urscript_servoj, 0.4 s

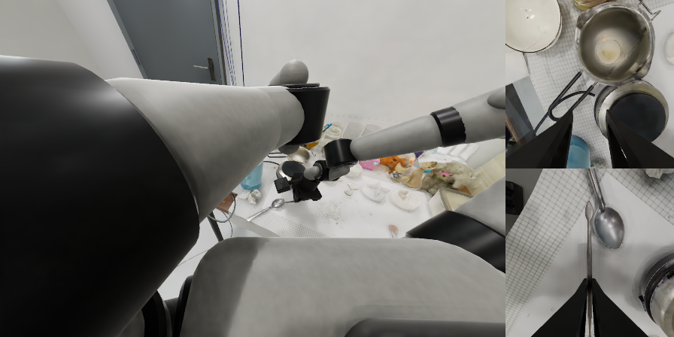R joints 39 148 65 -145 73 34 -29, 364 -104 71, -1 15 -99, 99 16 1, 5. L joints -77 -34 -66 2 49 53 -33, 598 -81 138, 20 -19 -96, -67 -74 0, 37. Torso joints 548. Base. Camera 61 59 548, 69 0 -72, 1 -100 0
servoj([0.6774, 2.5796, 1.1298, -2.5377, 1.2708, 0.5884, -0.4975]) # right
rq_move(240) # right
servoj([-1.3521, -0.5969, -1.1529, 0.0362, 0.8515, 0.9337, -0.5734]) # left
rq_move(151) # left
set_torso([0.548])
set_base([0.000, 0.000, 0.0000])

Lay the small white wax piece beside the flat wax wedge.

servoj([0.8213, 2.6211, 1.1474, -2.5131, 1.3387, 0.6560, -0.3392]) # right
rq_move(255) # right
rq_move(149) # left
